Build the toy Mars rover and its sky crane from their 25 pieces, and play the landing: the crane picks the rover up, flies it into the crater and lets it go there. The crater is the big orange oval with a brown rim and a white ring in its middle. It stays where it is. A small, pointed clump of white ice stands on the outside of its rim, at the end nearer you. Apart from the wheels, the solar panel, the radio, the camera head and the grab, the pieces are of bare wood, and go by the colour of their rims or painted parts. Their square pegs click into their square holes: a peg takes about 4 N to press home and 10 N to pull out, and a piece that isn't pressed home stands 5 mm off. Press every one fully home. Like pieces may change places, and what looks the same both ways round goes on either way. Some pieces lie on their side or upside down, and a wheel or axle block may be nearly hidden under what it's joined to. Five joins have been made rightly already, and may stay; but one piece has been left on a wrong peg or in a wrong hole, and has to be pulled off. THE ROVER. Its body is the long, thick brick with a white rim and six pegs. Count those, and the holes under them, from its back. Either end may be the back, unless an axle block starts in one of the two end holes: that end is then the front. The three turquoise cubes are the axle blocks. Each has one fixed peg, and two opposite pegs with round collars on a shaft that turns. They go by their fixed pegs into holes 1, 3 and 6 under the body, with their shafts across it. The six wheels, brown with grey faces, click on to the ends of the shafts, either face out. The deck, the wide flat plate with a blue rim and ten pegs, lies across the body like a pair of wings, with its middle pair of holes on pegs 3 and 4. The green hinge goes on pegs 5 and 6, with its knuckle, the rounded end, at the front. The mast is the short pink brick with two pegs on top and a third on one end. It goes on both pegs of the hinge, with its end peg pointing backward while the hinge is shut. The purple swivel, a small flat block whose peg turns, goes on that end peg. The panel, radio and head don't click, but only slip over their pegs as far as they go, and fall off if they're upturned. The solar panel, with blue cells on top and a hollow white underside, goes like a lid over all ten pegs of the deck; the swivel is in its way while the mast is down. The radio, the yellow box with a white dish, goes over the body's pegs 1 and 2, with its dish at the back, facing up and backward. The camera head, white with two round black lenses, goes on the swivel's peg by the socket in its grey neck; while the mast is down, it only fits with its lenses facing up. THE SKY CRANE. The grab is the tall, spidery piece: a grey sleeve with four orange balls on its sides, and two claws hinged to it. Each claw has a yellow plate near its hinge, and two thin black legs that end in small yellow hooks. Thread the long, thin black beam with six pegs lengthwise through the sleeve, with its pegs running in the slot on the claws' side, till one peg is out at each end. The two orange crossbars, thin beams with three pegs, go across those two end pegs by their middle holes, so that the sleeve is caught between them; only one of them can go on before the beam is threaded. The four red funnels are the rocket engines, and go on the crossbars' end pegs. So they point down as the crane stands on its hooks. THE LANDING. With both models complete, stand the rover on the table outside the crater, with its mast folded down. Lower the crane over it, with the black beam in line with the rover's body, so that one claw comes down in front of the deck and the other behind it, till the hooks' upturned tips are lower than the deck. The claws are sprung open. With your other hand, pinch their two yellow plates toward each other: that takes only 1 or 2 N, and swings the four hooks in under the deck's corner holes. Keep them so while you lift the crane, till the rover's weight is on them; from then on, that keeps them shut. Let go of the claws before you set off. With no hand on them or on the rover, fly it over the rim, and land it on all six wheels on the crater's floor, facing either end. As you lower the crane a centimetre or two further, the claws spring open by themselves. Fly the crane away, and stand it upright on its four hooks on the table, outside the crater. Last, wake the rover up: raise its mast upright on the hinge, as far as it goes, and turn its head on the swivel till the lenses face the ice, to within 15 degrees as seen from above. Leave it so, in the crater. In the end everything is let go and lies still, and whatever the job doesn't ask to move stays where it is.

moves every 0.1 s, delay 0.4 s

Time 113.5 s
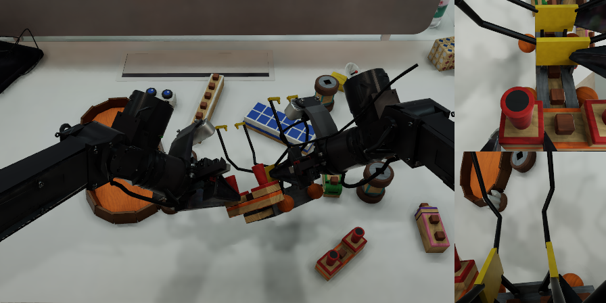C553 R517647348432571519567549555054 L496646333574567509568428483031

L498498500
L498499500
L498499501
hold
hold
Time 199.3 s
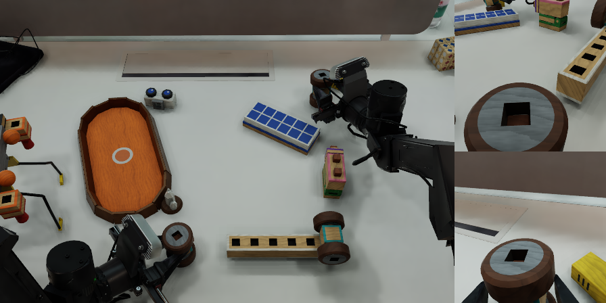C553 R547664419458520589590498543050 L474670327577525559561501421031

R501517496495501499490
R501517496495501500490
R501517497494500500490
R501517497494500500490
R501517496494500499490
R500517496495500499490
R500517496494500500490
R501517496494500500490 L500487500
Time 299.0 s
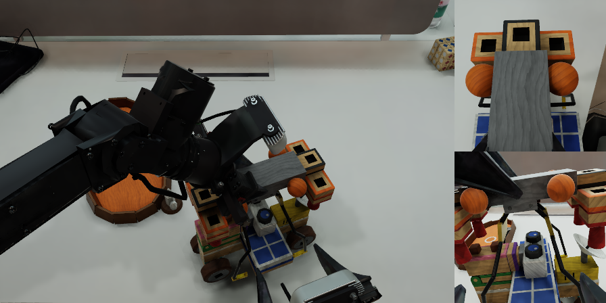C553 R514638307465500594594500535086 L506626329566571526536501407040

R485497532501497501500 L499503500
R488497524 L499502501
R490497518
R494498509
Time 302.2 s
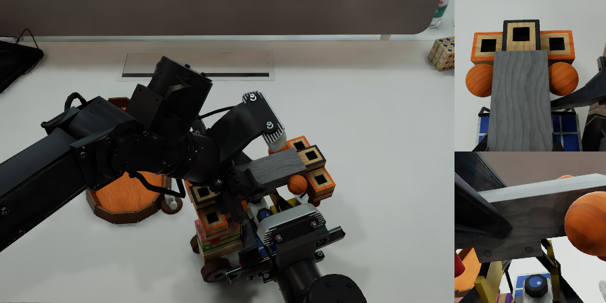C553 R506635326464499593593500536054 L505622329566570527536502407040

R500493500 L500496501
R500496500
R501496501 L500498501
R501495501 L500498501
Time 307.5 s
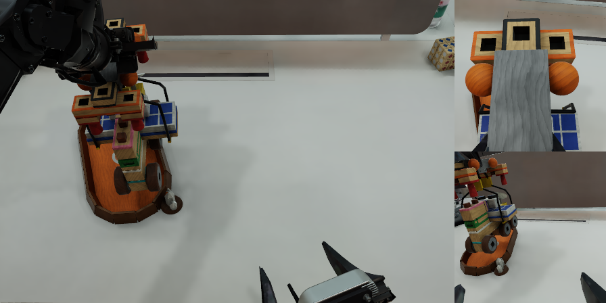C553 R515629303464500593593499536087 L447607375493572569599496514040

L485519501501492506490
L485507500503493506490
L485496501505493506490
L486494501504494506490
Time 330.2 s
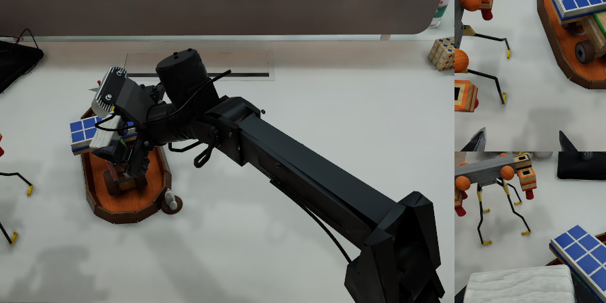C553 R444631355411541518518497598070 L406630317500570571600495505054

hold
R500500500500500500519
R500500500500499500519
R500499500500499500514
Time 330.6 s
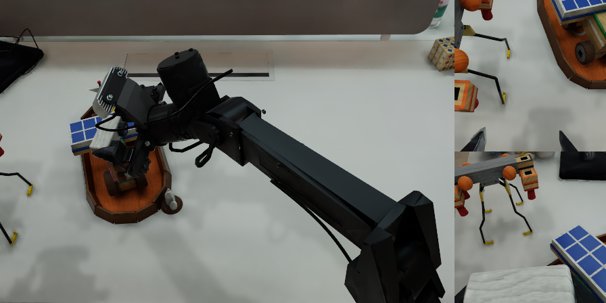C553 R444631354410541517517498598070 L406630317500570571600495505054

R500498500
R509492498
R518487495
R531480494
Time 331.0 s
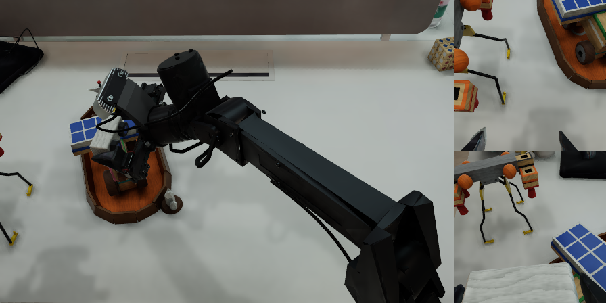C553 R444631354410541516517499598086 L406630317500570571600495505054

R537473493503500502500
R535475493503499502500
R530479493
R521486493
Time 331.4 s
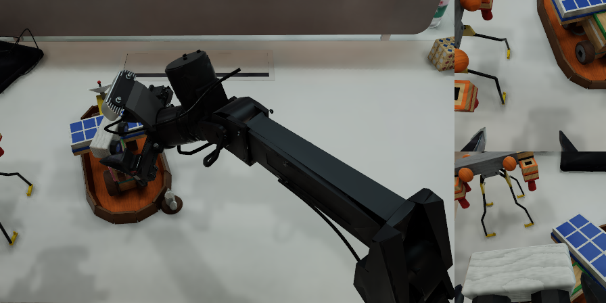C553 R451631353411543516517500598087 L406630317500570571600495505054

R515490494
R507494495
R502496496
R501497498
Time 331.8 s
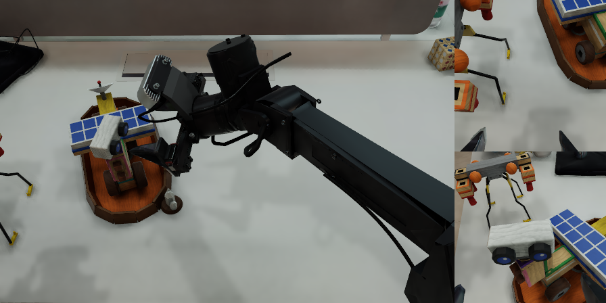C553 R462624352411541517518498598087 L406630317500570571600495505054

R501497498
R500497498
R500497498
R500497498
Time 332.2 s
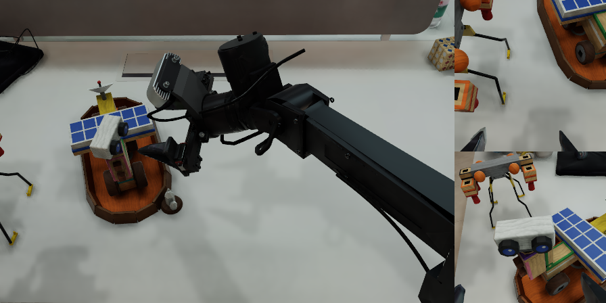C553 R464622351410541516517498599087 L406630317500570571600495505054

R500497499
hold
hold
hold
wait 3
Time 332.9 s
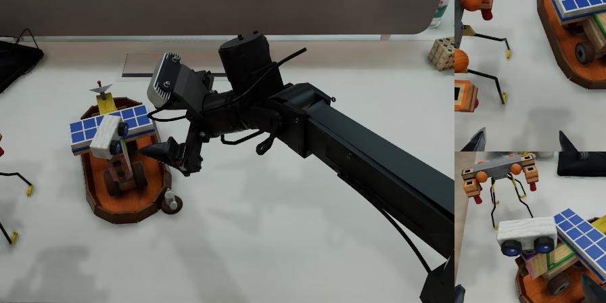C553 R465622351410541516517498599087 L406630317500570571600495505054

hold
hold
hold
hold
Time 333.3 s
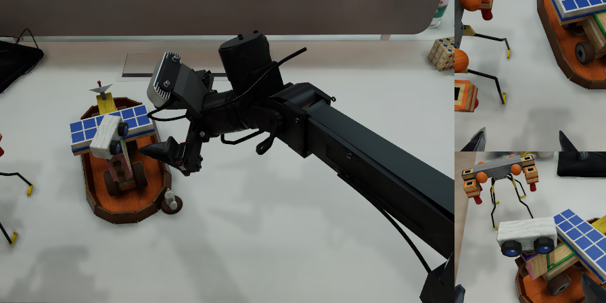C553 R464622351410541516517498599087 L406630317500570571600495505054

hold
hold
hold
hold
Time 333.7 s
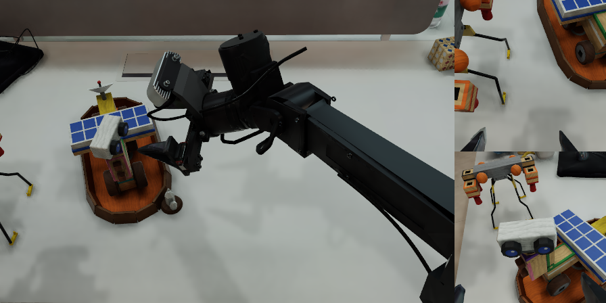C553 R464621351410541516517498599087 L406630317500570571600495505054

done
